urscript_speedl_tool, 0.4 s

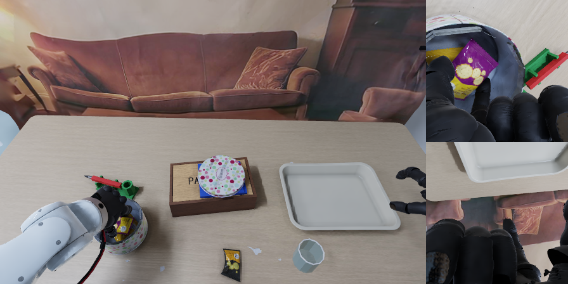R 430 496 295, -63 63 46, -51 12 -85, 66, tips -14 -109 197, -8 -190 202, -6 -136 119, 4 -134 105, 26 -135 103. L -277 641 303, -2 99 -17, 12 17 98, 46, tips 6 124 196, 13 183 194, -1 143 106, 14 142 90, 39 133 86. Camera 686, -1 73 69, 100 1 0

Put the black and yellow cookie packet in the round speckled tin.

speedl(in_tool([0.000, 0.000, 0.000, 0.00, 0.00, 0.00]), a=5) # right
rq_move(66) # right
set_thumb([0.000, 0.000, 0.000]) # right
set_index([0.000, 0.000, 0.000]) # right
set_middle([0.000, 0.000, 0.000]) # right
set_ring([0.000, 0.000, 0.000]) # right
set_little([0.000, 0.000, 0.000]) # right
speedl(in_tool([0.002, 0.001, -0.007, 0.00, 0.01, 0.00]), a=5) # left
rq_move(100) # left
set_thumb([-0.014, -0.012, 0.004]) # left
set_index([-0.009, 0.014, 0.006]) # left
set_middle([0.000, 0.000, 0.000]) # left
set_ring([0.000, 0.000, 0.000]) # left
set_little([0.000, 0.000, 0.000]) # left
